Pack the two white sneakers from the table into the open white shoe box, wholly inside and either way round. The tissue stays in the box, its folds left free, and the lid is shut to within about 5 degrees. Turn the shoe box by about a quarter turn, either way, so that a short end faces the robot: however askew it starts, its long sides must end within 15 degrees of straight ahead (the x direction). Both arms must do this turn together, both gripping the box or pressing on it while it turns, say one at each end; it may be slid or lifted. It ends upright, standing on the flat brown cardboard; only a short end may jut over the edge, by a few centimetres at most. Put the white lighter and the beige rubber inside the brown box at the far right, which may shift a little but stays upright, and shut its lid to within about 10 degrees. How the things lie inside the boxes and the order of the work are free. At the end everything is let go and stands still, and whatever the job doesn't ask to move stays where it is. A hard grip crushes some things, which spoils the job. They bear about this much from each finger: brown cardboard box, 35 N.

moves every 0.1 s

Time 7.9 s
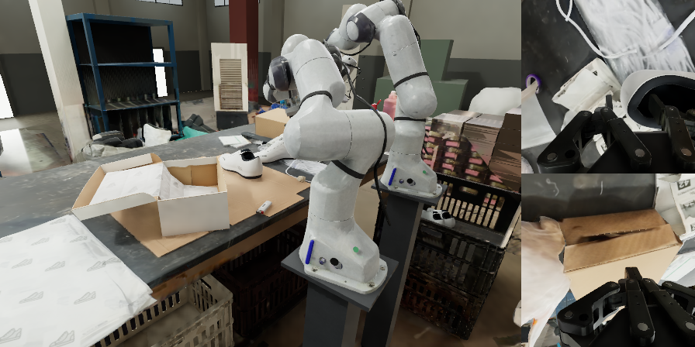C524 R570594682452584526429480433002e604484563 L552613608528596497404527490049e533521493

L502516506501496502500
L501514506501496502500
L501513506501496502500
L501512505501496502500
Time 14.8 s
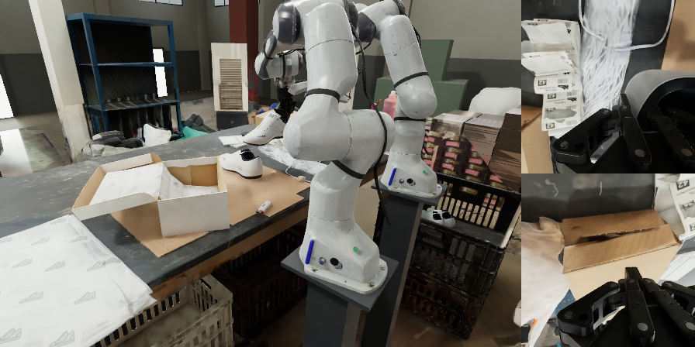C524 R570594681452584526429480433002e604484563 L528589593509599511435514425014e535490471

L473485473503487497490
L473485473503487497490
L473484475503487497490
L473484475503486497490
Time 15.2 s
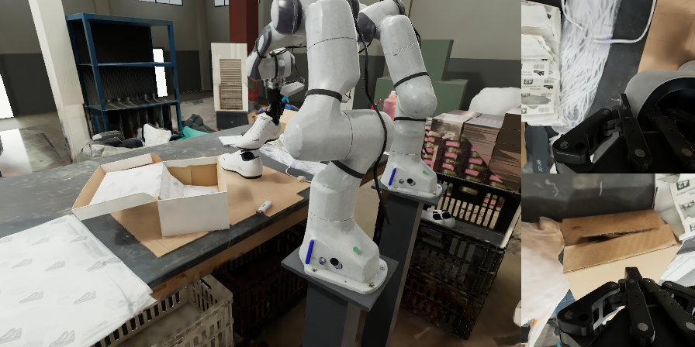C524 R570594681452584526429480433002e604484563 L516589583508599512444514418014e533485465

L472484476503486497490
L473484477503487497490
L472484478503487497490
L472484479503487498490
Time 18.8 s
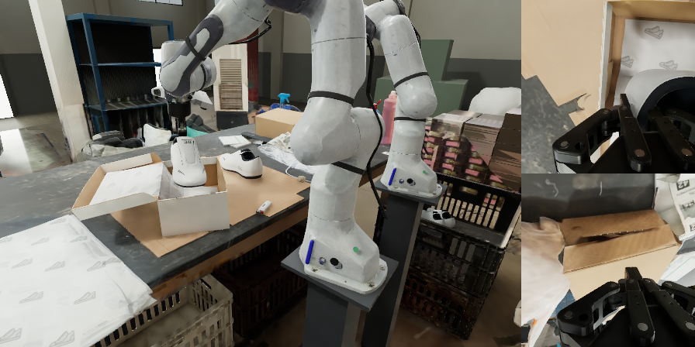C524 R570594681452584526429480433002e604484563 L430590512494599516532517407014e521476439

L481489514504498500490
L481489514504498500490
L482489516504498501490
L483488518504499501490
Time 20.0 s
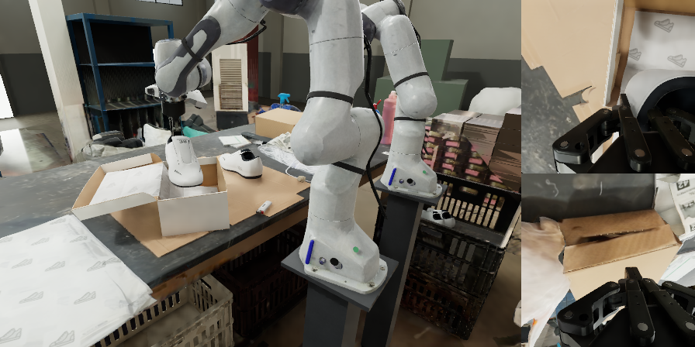C524 R570594681452584526429480433002e604484563 L425589514493598519535521409014e519477441

L498493507
L501496503
L502498499
L502499497
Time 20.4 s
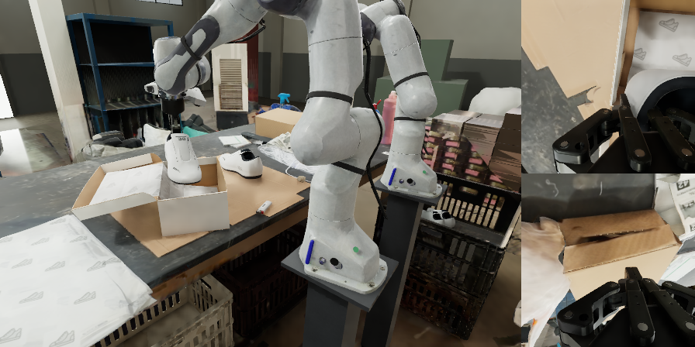C524 R570594681452584526429480433002e604484563 L424588516493598520534521408014e519477442

L502500497
L502500498
L502500498
L502500499
L502500499
L502500499
L502500499
L502500498
L502500498
L502500498
L502499499
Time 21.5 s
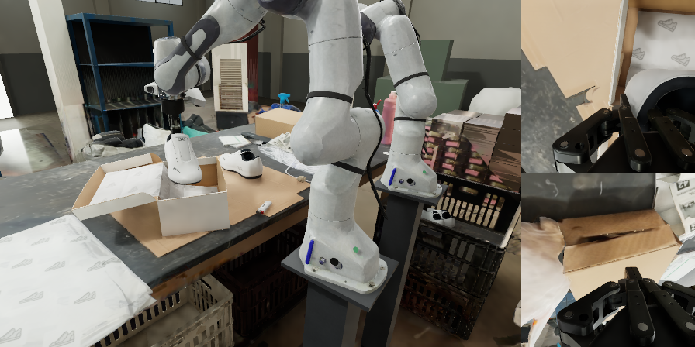C524 R570594681452584526429480433002e604484563 L424588515493598519534520408014e519477442

L502499499
L501498499
L501498499
L501503501500503501490
L501507502500505502490
L500522502501504503490
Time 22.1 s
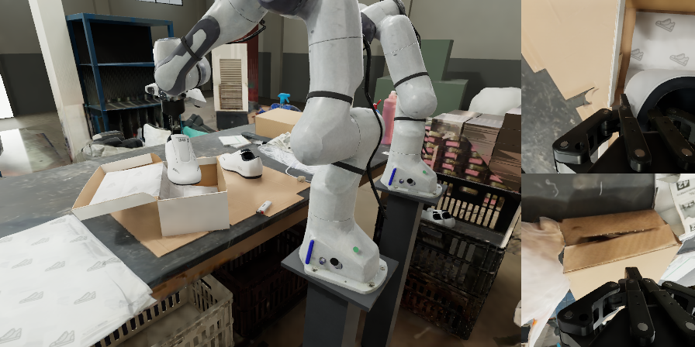C524 R570594681452584526429480433002e604484563 L425589515494598519532520407014e519477442

L498536503503503503490
L497537503504501503490
L495540502502501502490
L492538502501500502490
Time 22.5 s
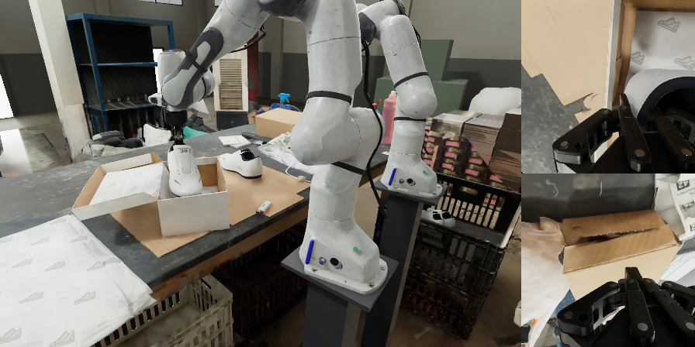C524 R570594681452584526429480433002e604484563 L426596514492597522530524408013e518478443

L490537502
L489537502
L488538500
L488537499
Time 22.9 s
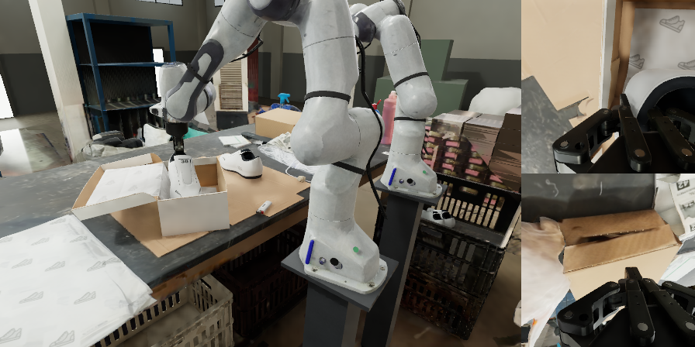C524 R570594681452584526429480433002e604484563 L426606514492597523530524408013e515481447

L489530500
L490527500500499501490
L490524500
L491522501499500501490
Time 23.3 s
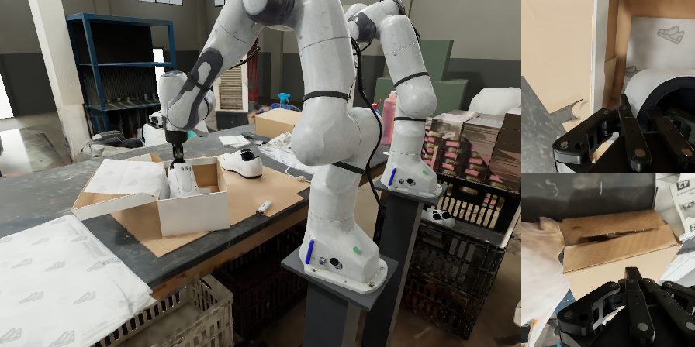C524 R570594681452584526429480433002e604484563 L425612513492597522531523408013e512483449

L491520501
L491518501
L490517502
L490517502
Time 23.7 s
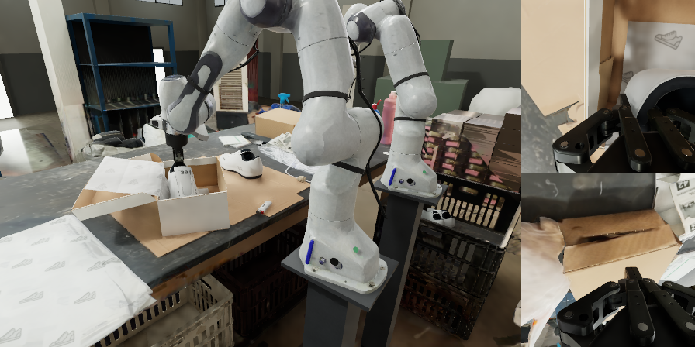C524 R570594681452584526429480433002e604484563 L425615512492597521530522407013e511484451

L489518503500500500490
L489518503
L489515503
L489513504
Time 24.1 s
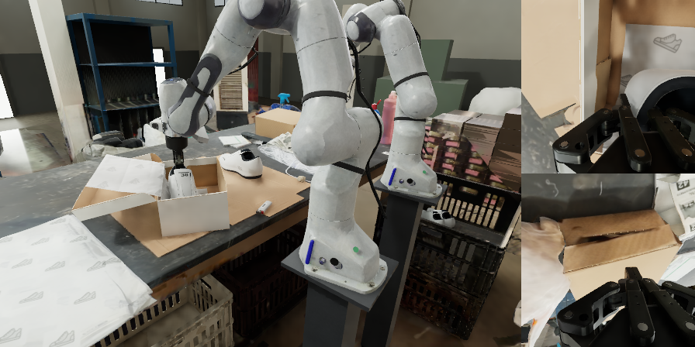C524 R570594681452584526429480433002e604484563 L425617512492598520530522407013e510485451

L489511505
L489510505
L489510505
L489510505
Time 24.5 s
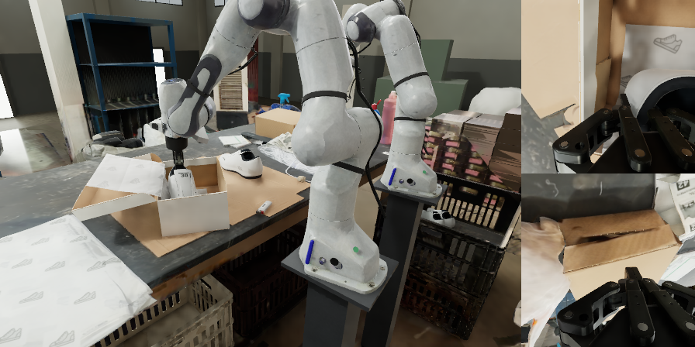C524 R570594681452584526429480433002e604484563 L425618512492598521530522407013e510485451

L489509505
L491507504
L494503503
L497500502
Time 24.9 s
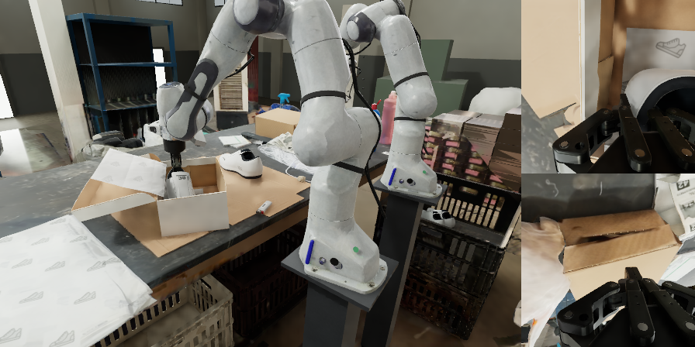C524 R570594681452584526429480433002e604484563 L422621513492597521530522407013e507487453

hold
L500498499
L501498499
L502498499
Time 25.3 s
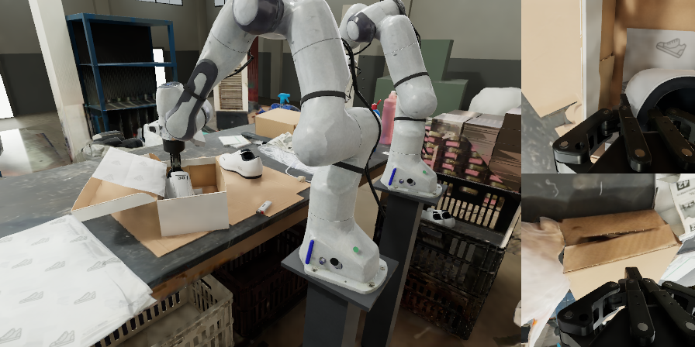C524 R570594681452584526429480433002e604484563 L422620513492597521530522407013e507487453

L502499499
L502499499
L502499499
L502499499
L502499499
L502499499
L502499499
L502499499
L502499499
L502499499
L502499499
L502499499500500500514
L502499499500500500509
L502499499500500500509
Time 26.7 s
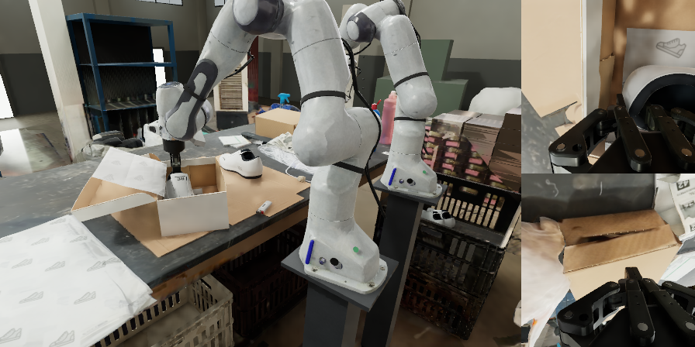C524 R570594681452584526429480433002e604484563 L422620513492597521530523407023e507487453

L502499499
L502500498
L503501498
L502501498
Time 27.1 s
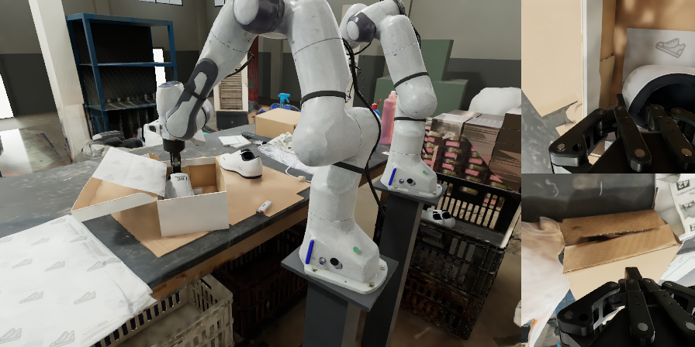C524 R570594681452584526429480433002e604484563 L422620513492597521530523407022e507487453

L502501499
hold
hold
L500500501500500500507
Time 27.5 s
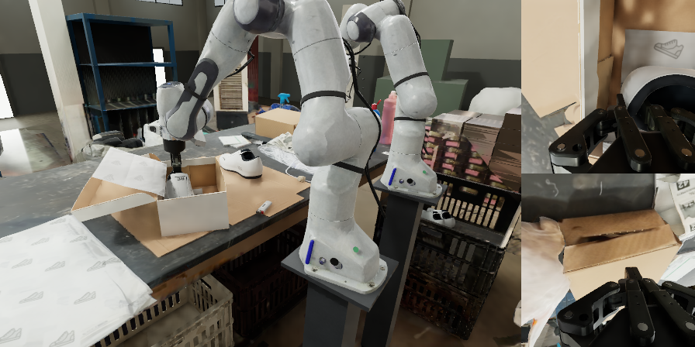C524 R570594681452584526429480433002e604484563 L422620512492597521530522407022e508487453

L500500501500500500507
L500500501500500500506
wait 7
L499498500
L499497500
L500485498
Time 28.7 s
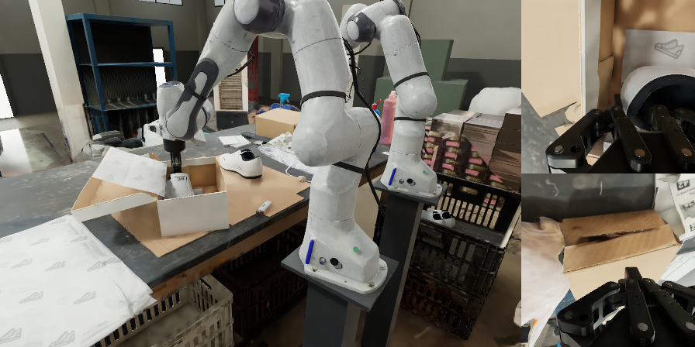C524 R570594681452584526429480433002e604484563 L422620513492597521530523407029e508486452

L501472497
L503455495
L506442492
L517439494496498498500
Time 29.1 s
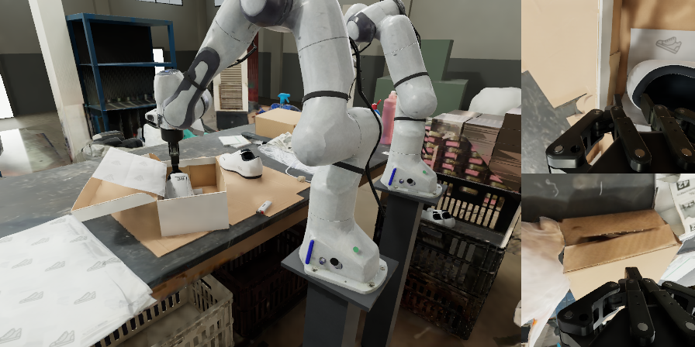C524 R570594681452584526429480433002e604484563 L422608513491597523530525408029e512483448

L527442497494496498500
L539463505493494497500
L545483512492494497500
L545500513491493497500
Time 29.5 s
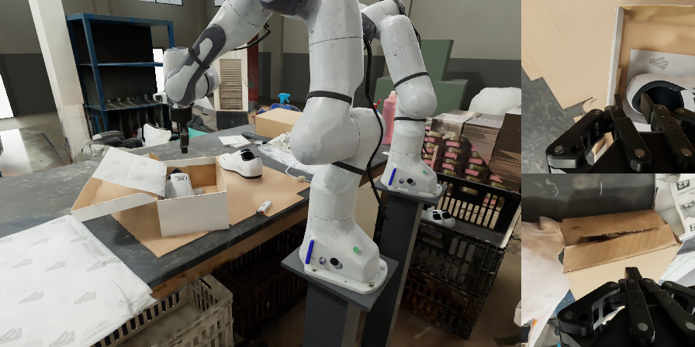C524 R570594681452584526429480433002e604484563 L432595517494598520534521408029e520477443

L542508514490493497506
L540509514490492497506
L538506514490492498505
L537504515490492498500
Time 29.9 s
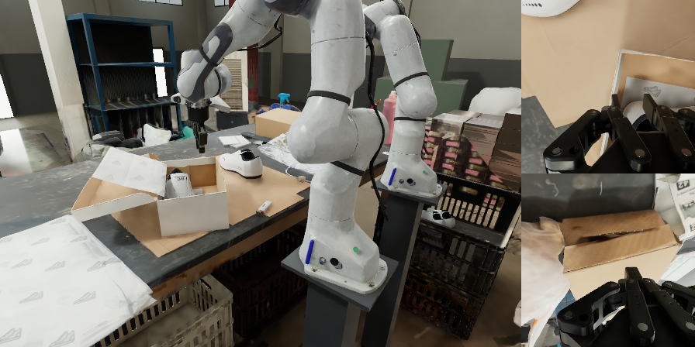C524 R570594681452584526429480433002e604484563 L446598524497599514541513410035e523477444

L538504516490492498500
L537503516490493499500
L536502517490493499505
L534501519490492499505
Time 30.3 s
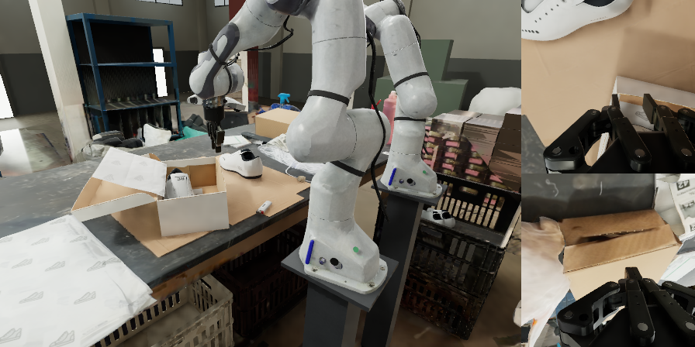C524 R570594681452584526429480433002e604484563 L460599530501600507546506412037e526477446

L532501520490492499500
L531501521490492500500
L530503522489492500500
L528505523489492500500
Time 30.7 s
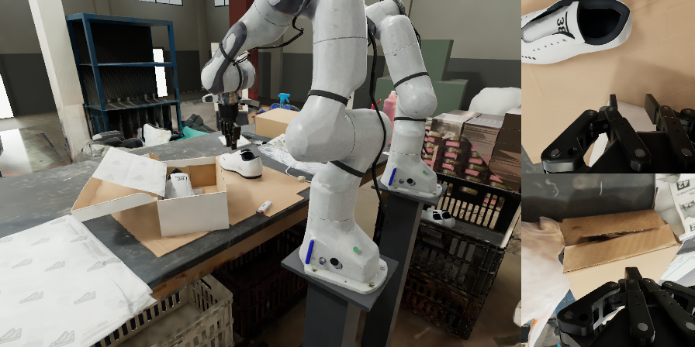C524 R570594681452584526429480433002e604484563 L474599536506600502552499415040e528477448

L527507525489493501500
L527509526489493501500
L525510526489493501500
L514509520491494502500
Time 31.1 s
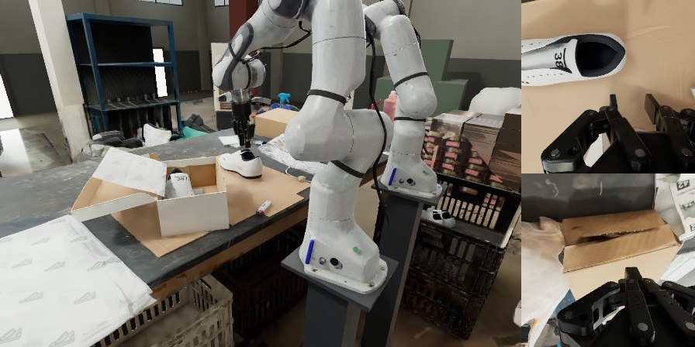C524 R570594681452584526429480433002e604484563 L486600543509600496556491418040e530478452

L510508518492494502506
L507507516492494502506
L507506515492495502506
L507506515493495502500
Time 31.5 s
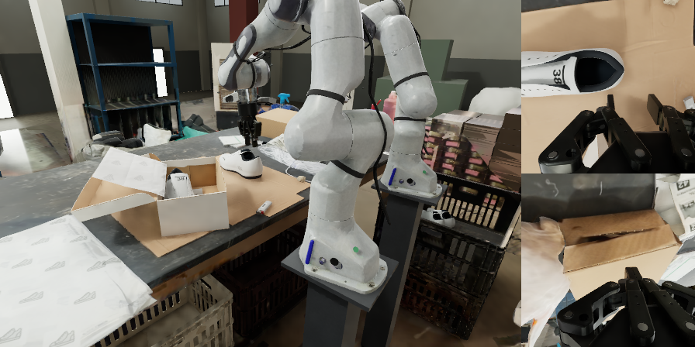C524 R570594681452584526429480433002e604484563 L492600546510599492559488420046e531480455

L506506515494496502500
L503507513494496502500
L501506511494496502500
L498506509495496502500
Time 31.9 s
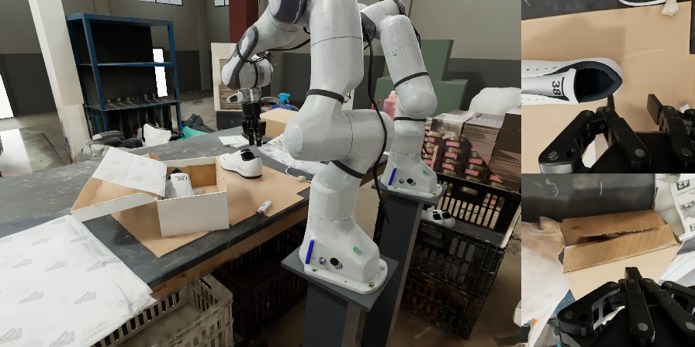C524 R570594681452584526429480433002e604484563 L495601548511599490560485421046e531481458

L497506509495496502500
L498506509495496502500
L500506510495496502500
L500505510496496502500
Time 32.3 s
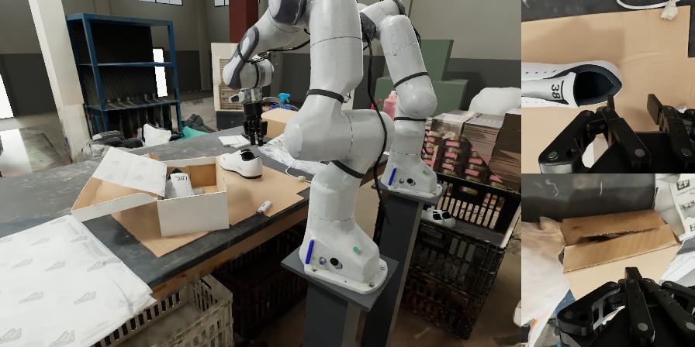C524 R570594681452584526429480433002e604484563 L497601549511599489561484422046e531481459

L498505509496497502500
L495505507496497502500
L493505506496497502500
L493505506496497502500
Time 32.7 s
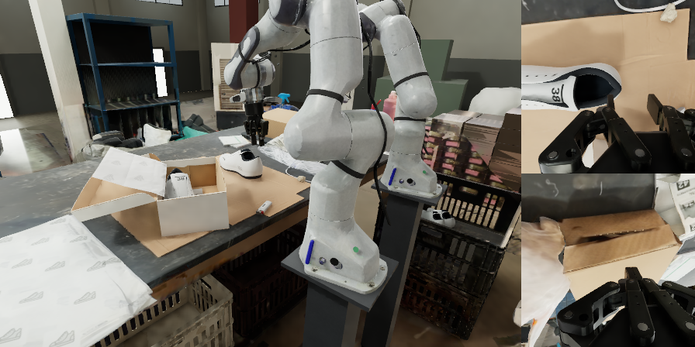C524 R570594681452584526429480433002e604484563 L498601550511599489561484423046e531482459

L493505505496497502500
L493505506497498502500
L493504504
L493502502
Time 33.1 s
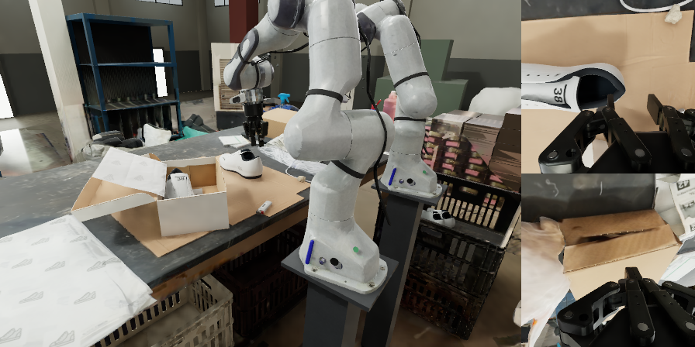C524 R570594681452584526429480433002e604484563 L497603552511598486563482425046e531484462

L495500500
L497498498
L499497497
L500497497
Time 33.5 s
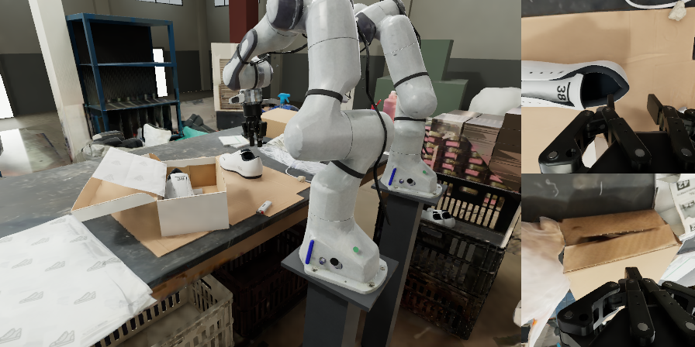C524 R570594681452584526429480433002e604484563 L496603552510598486564482425046e530484463

L501498497
L502498498
L502498498
L502498497
L501498497
L501498497
L501498497
L501499497
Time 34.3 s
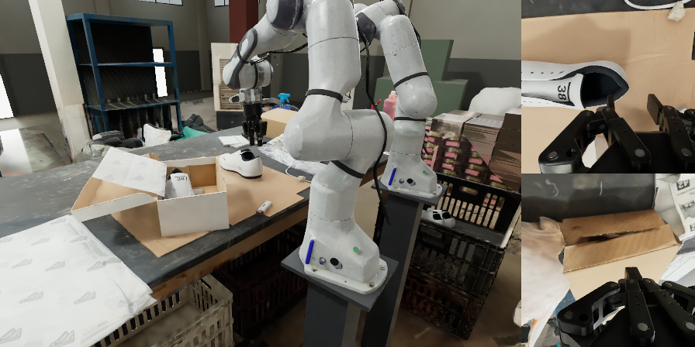C524 R570594681452584525429480433002e604484563 L496602552510598486563483425046e530484462

L501500497
L501501497
L500501498
hold
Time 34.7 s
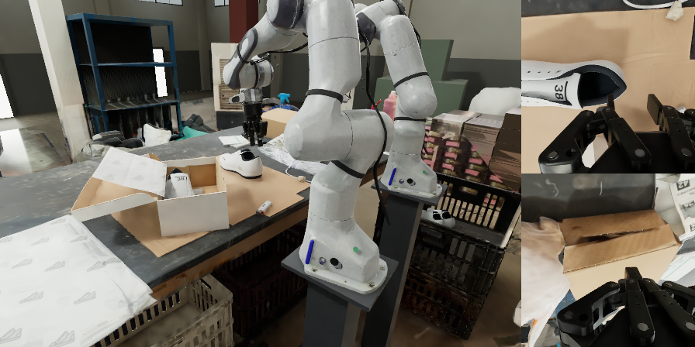C524 R570594681452584525429480433002e604484563 L496602551510598485563482425046e530484462

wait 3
L501515498
L503530496501502500500
L503530496
L504536497
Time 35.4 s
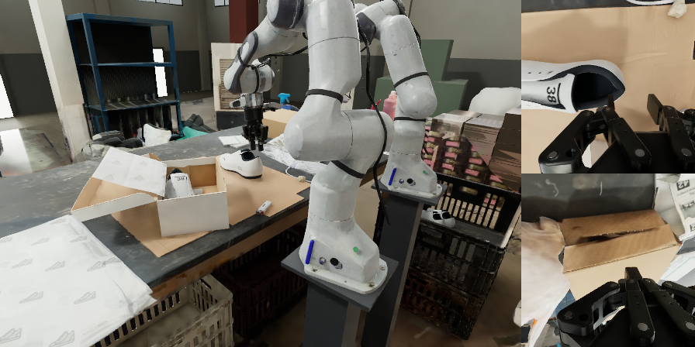C524 R570594681452584525429480433002e604484563 L497607549510598486564483425046e530484462

L503537499
L502537501
L501531503
L501528504
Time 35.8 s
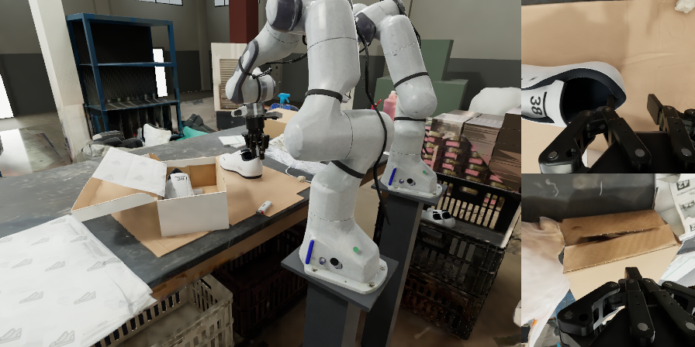C524 R570594681452584525429480433002e604484563 L498615547509598485563483425046e530485464

L501524505
L501522505
L501520505
L501518505
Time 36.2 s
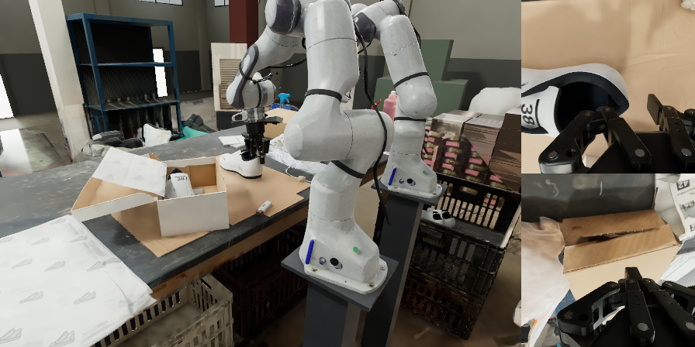C524 R570594681452584525429480433002e604484563 L498619546509598485563483424046e529487466

L501518506
L501518506
L501518506
L501517506
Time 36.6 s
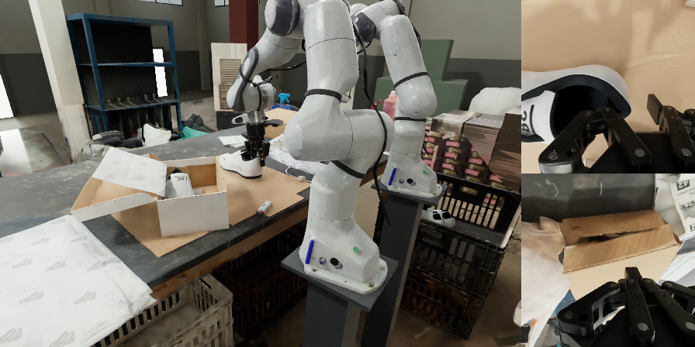C524 R570594681452584525429480433002e604484563 L499622546509599485563483424046e529487467

L500514506
L500511506
L500509506
L500508506
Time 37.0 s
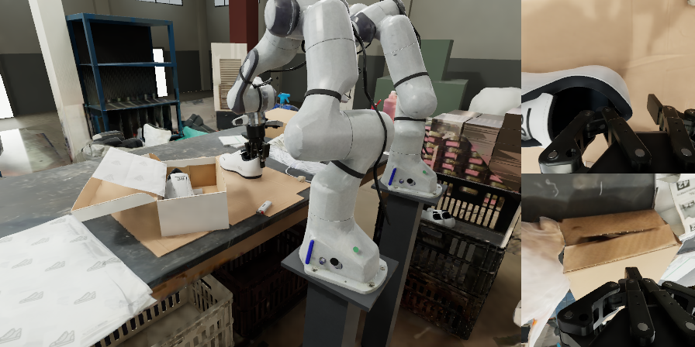C524 R570594681452584525429480433002e604484563 L499623546509599485563483424046e529488467

L500508506
L500508506
L501506505
L501504505
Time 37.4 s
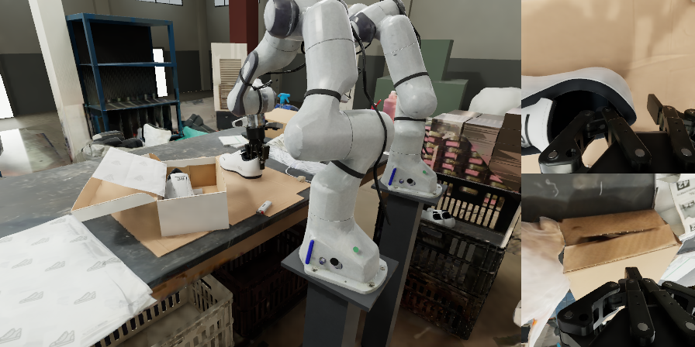C524 R570594681452584525429480433002e604484563 L499625546509599486562483423046e529489468

L501501505
L500498505
L500498504
L500498502
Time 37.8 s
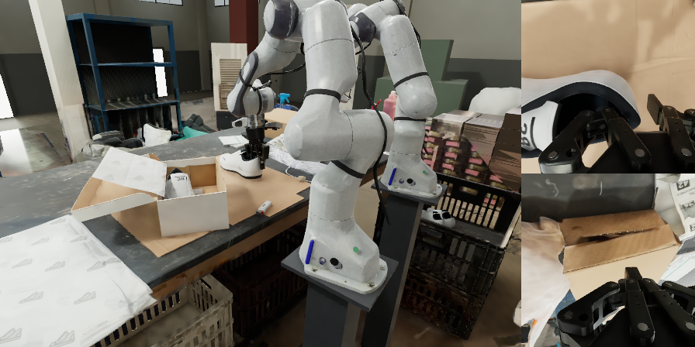C524 R570594681452584525429480433002e604484563 L499625548510599487562484423046e528489469

hold
hold
L501500498
L501500498
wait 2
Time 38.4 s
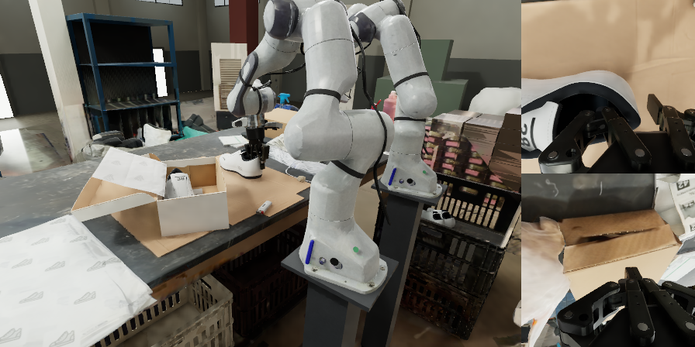C524 R570594681452584525429480433002e604484563 L499625548510599486562483423046e528489469

hold
hold
hold
L500500500500500500460
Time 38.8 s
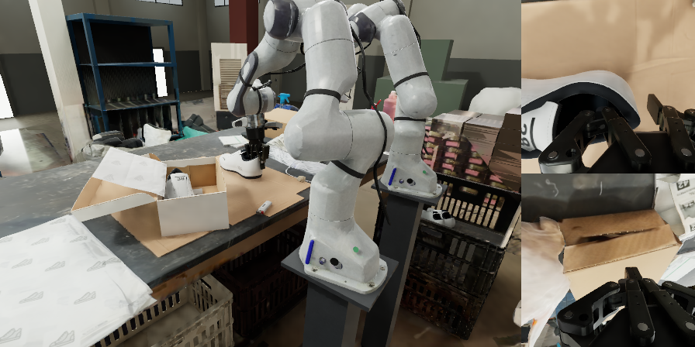C524 R570594681452584525429480433002e604484563 L499625548510599486562483423046e528489469

L500500500500500500460
L500500500500500500460
L500500500500500500473
L500500500500500500485
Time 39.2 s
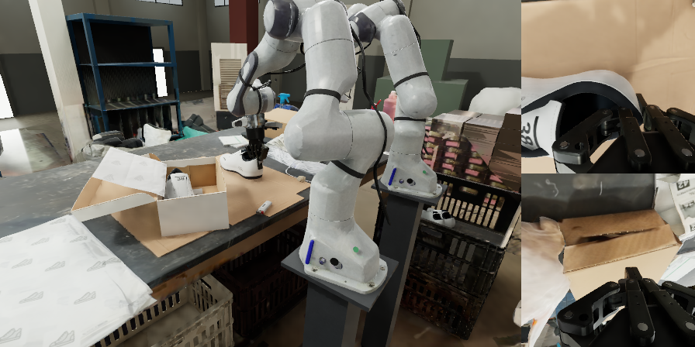C524 R570594681452584525429480433002e604484563 L499625548510598486562483424014e528489469

L500500500500500500486
L500500500500500500487
L500500500500500500487
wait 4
L500483500
L500466500
L500446500
L500429500
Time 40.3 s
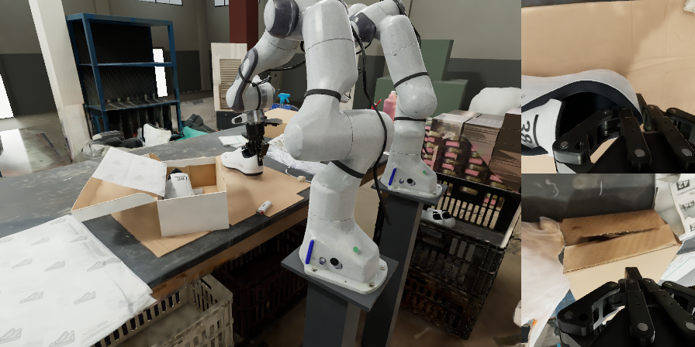C524 R570594681452584525429480433002e604484563 L499619548512598485562481424014e529488467

L499418498
L497415495
L492420483501501502490
L486427473501502502490
